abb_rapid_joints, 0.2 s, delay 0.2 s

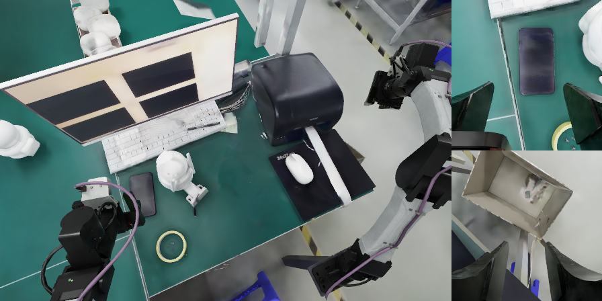R joints -39 128 115 -47 -1 -1, 408 -644 109, 40 -32 -86, -62 -78 0, 44. L joints -13 83 50 -3 0 -1, 391 219 134, 79 -18 -59, -21 -98 2, 86. Camera 172 9 806, 36 -16 -92, -39 -92 1
T_ROB_R: MoveAbsJ [-39.4,127.8,115.0,-46.6,-0.5,-0.8], vmax, fine, tool0;
T_ROB_R: g_MoveTo 44.3;
T_ROB_L: MoveAbsJ [-13.0,82.7,50.1,-3.5,-0.2,-1.2], vmax, fine, tool0;
T_ROB_L: g_MoveTo 86.1;

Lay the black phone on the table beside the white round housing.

T_ROB_R: g_MoveTo 44.4;
T_ROB_L: MoveAbsJ [-12.2,78.9,50.7,-7.4,1.6,0.6], vmax, fine, tool0;
T_ROB_L: g_MoveTo 87.0;
